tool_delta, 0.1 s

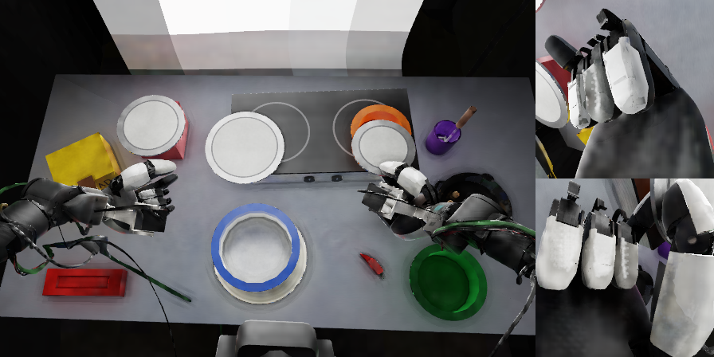R 200 731 296, 0 16 99, -1 -99 16, 4, tips 44 86 63, 45 57 68, 26 75 5, 39 74 -10, 51 73 -28. L -215 726 292, 58 16 80, -9 99 -13, 22, tips 19 -96 76, 19 -47 77, 18 -73 13, 35 -73 3, 51 -72 -7. Camera 870, -3 93 36, 100 4 0

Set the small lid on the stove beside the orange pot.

R505507489500502500496t500500500i500500500 L500500500500500500506i500499500m500500500
